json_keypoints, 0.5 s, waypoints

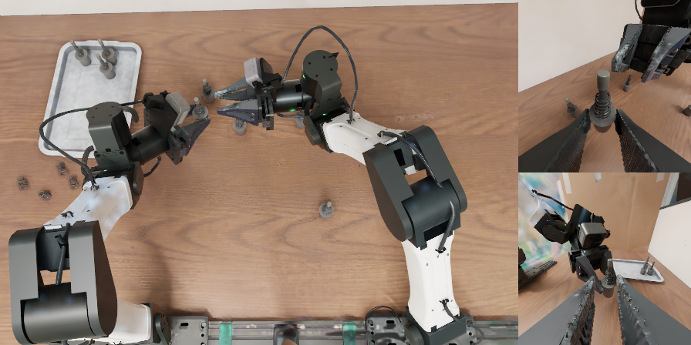R 403 109 193, -10 100 0, 100 10 2, 31. L 400 162 148, 62 -72 -31, -76 -65 0, 26. Camera 24 24 895, 33 3 -94, -1 -100 -3
{"right": {"points": [414.6, -10.0, 192.4, 377.9, 107.0, 192.5, 428.4, 111.9, 193.4]}, "left": {"points": [325.8, 248.6, 185.8, 382.4, 147.1, 148.2, 417.4, 177.1, 148.0]}}

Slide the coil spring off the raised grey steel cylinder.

{"right": {"points": [416.7, -3.5, 186.4, 381.0, 113.8, 186.4, 431.6, 118.2, 186.7]}, "left": {"points": [326.7, 248.4, 187.6, 386.7, 149.7, 150.7, 413.9, 172.7, 150.6]}}
